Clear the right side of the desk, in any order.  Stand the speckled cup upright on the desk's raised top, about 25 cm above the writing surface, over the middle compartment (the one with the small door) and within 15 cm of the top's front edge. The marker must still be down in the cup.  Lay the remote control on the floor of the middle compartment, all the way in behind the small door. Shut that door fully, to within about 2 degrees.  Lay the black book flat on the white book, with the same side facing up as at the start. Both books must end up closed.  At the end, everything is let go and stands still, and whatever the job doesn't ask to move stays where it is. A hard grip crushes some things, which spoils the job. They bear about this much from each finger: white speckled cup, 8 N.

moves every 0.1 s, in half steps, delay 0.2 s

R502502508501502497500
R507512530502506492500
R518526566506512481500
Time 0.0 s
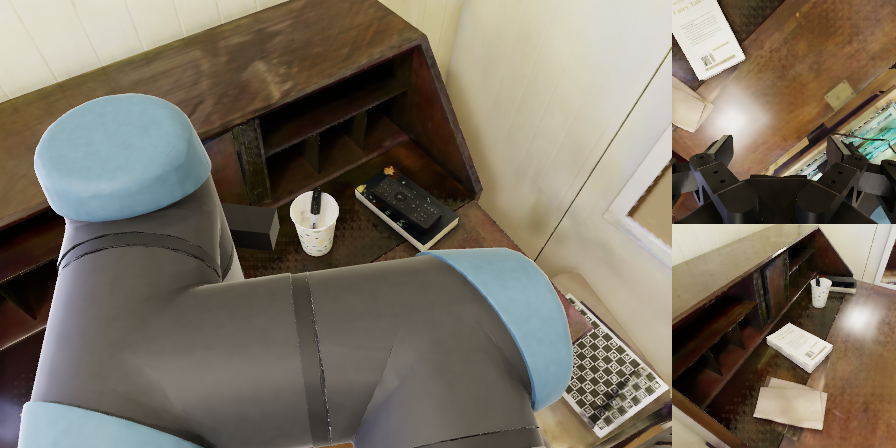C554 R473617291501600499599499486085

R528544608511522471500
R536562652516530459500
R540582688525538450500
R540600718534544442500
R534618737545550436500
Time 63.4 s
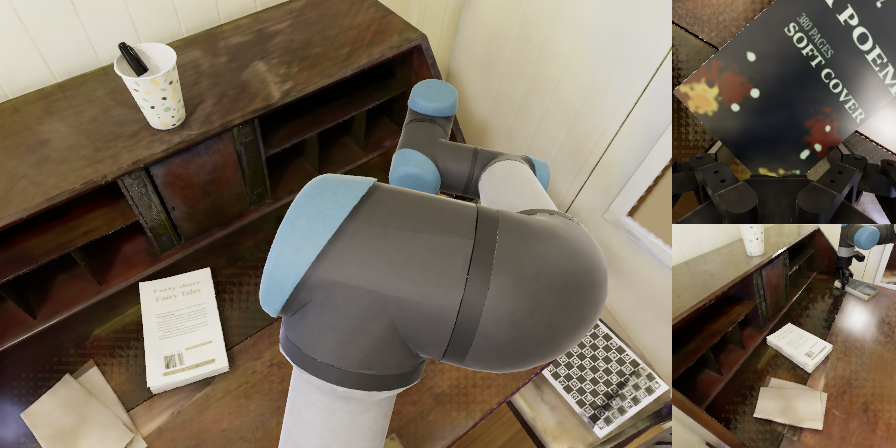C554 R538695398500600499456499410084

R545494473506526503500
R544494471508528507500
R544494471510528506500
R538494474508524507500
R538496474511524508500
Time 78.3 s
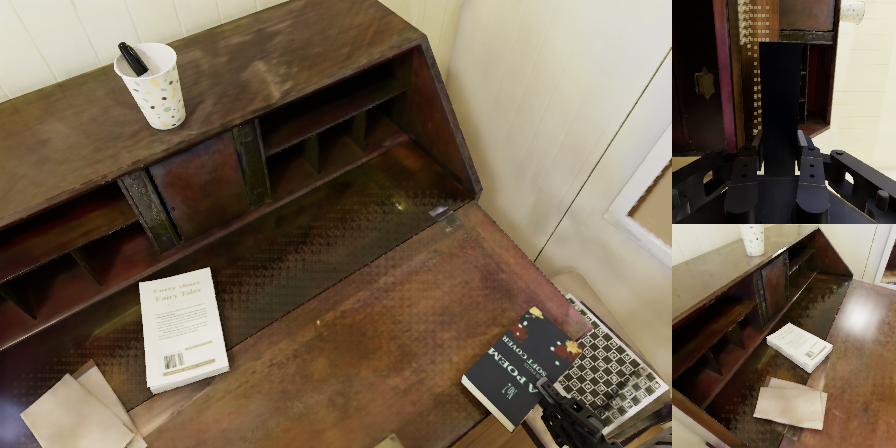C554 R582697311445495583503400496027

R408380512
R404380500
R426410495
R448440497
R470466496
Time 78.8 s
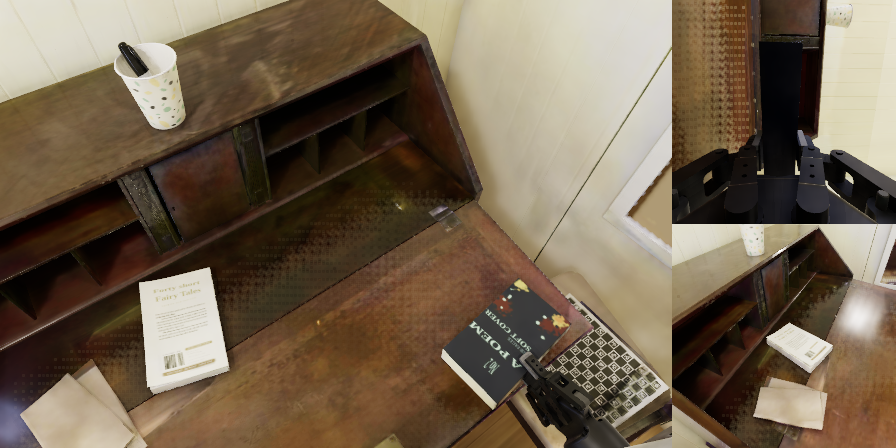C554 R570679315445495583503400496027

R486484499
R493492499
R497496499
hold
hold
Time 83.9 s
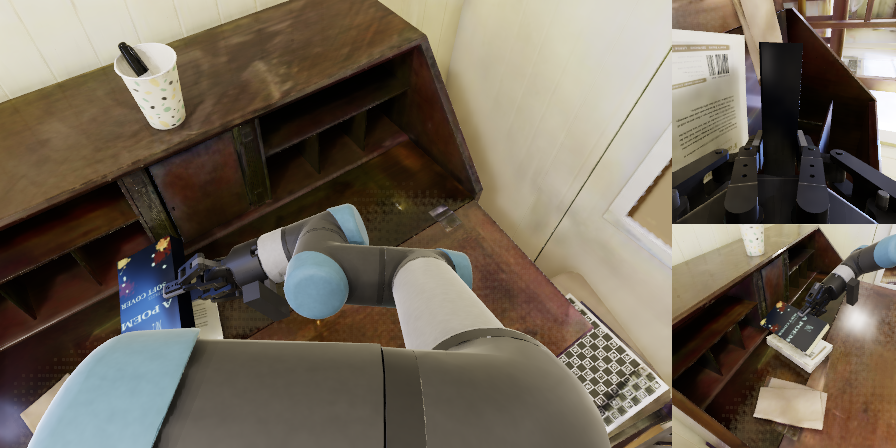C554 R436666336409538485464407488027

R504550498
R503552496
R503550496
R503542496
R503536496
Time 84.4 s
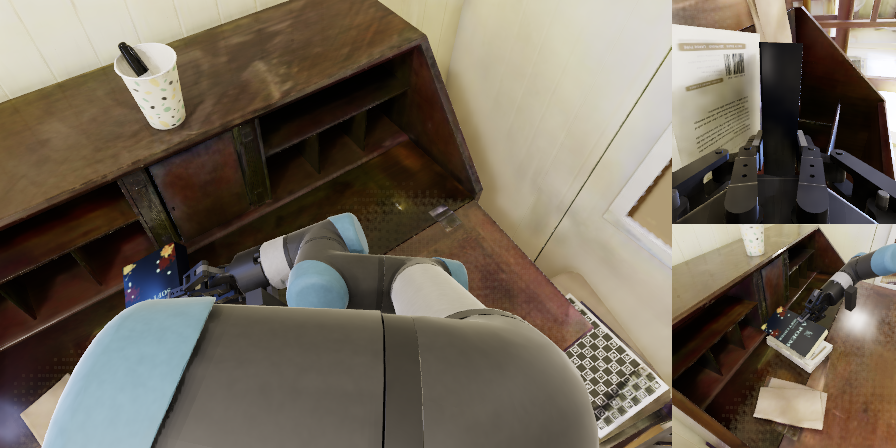C554 R436671337409538485464407488027

R503530496
R502526495
R504520495498500501540
R506516494498500501540
R507512496498500501540
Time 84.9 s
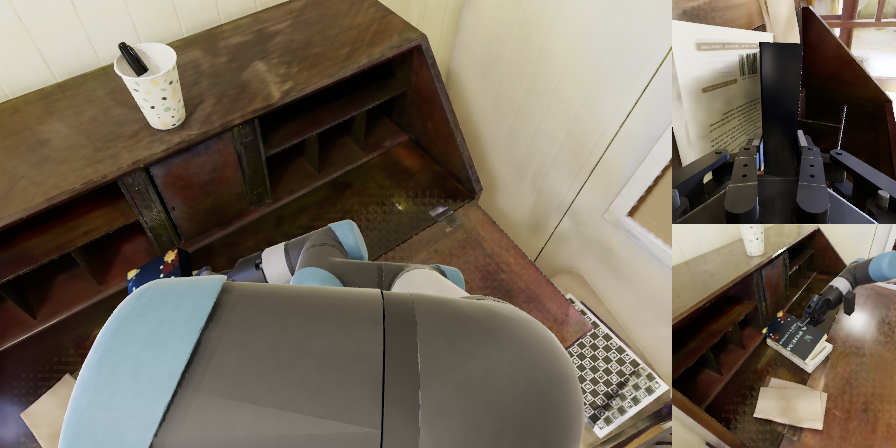C554 R436675337409538485464407488027

R507510496497500499540
R507510496497500499540
R507510496497500499538
R517508498497500499524
R527508499497500499514
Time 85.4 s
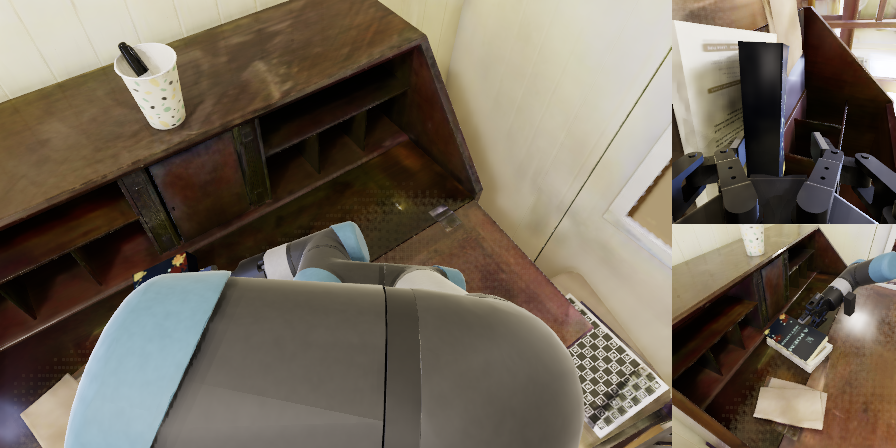C554 R436676337409537485464407487062

R535506501497500499513
R541506505498500501505
R544504505
R545502507
R559476495
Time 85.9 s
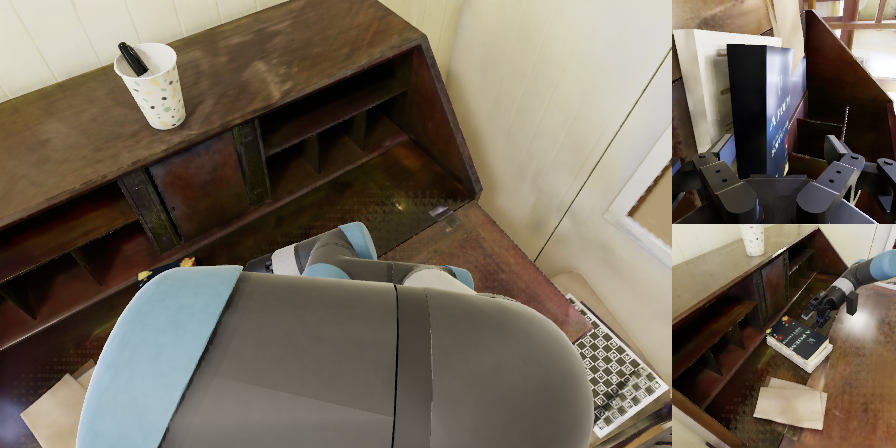C554 R440677337409537484464407488081

R571452484
R584428474
R592412468
R571428472
R550450479
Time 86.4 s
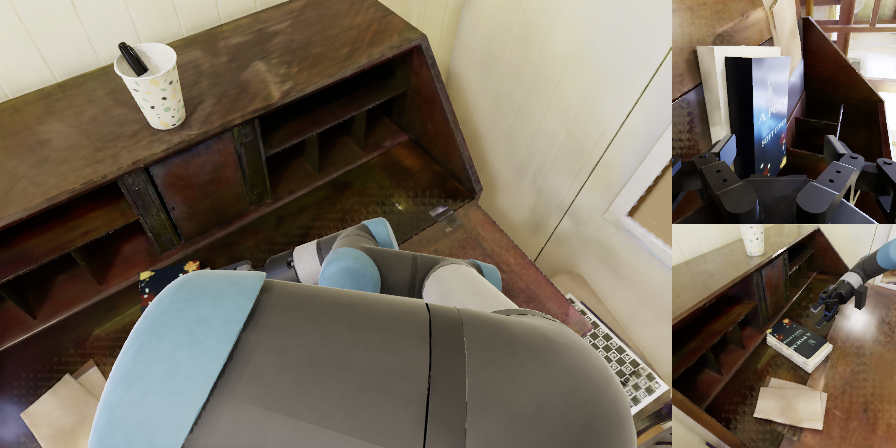C554 R448674337408537484465407488081

R529472486
R517486493
R509494495
R505498497
hold
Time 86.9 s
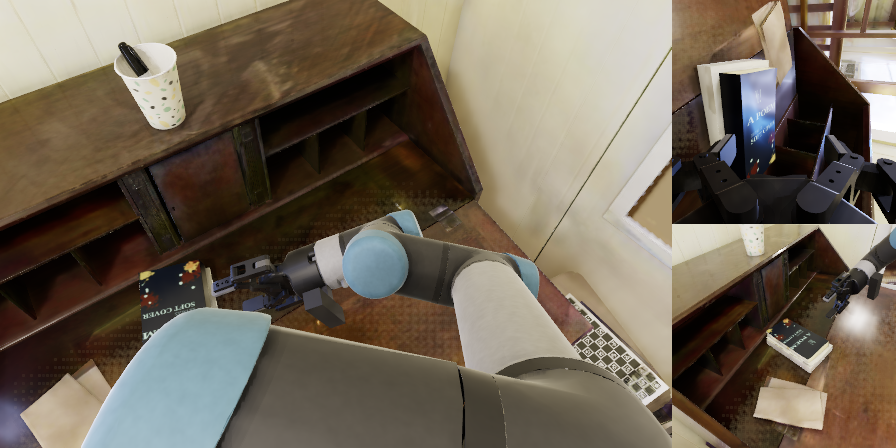C554 R456665333408537484465407488081

hold
hold
hold
hold
hold
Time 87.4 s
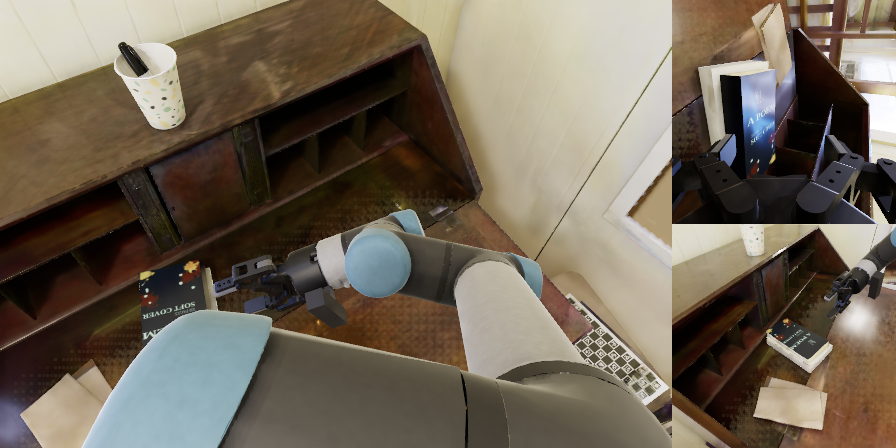C554 R457664333408537484465407488081

hold
hold
hold
hold
hold
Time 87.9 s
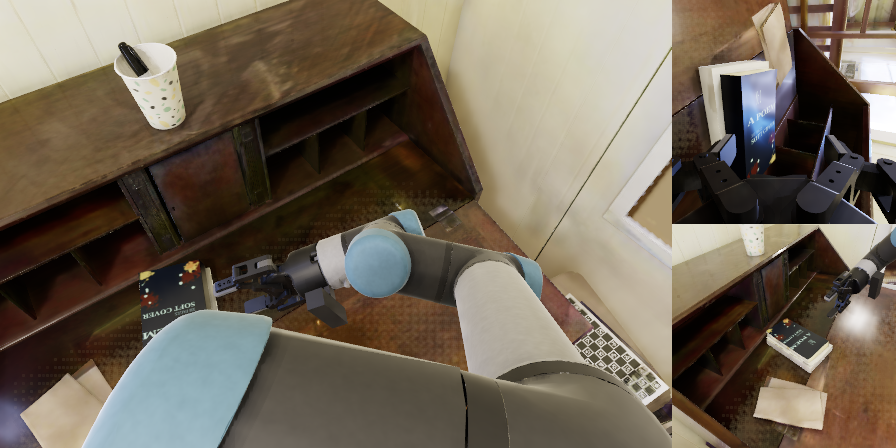C554 R457664333408537484464407488081

hold
hold
hold
hold
hold
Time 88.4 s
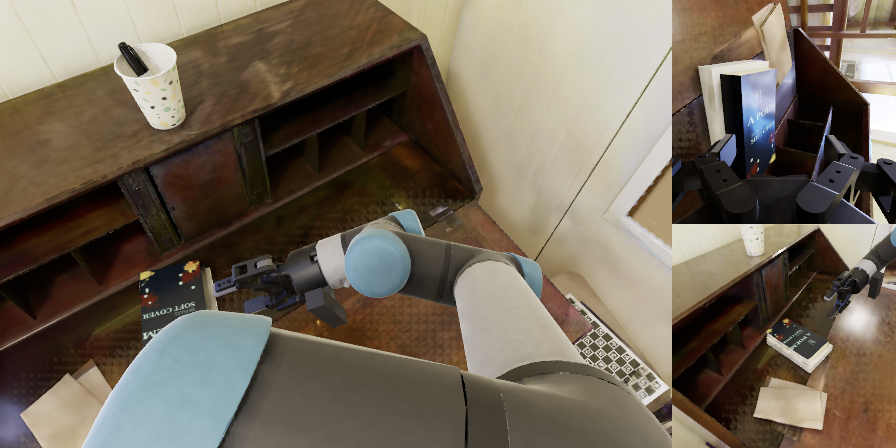C554 R457664333408537484464407488081

done
